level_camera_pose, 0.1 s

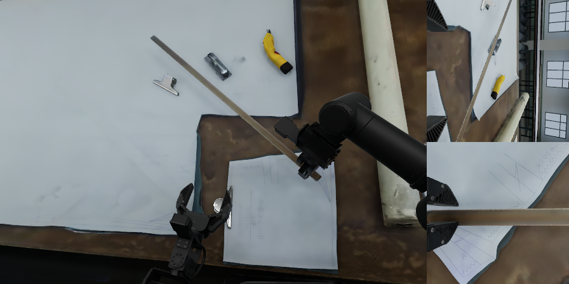R 105 917 300, -3 100 3, 75 0 66, 24. L -190 824 247, 25 25 94, 97 -4 -25, 108. Camera 990, -20 89 41, 98 22 0
R526729325497600503575500566024 L453706312525525594597496475108

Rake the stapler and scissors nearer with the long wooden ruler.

R526732325498600502575500566000
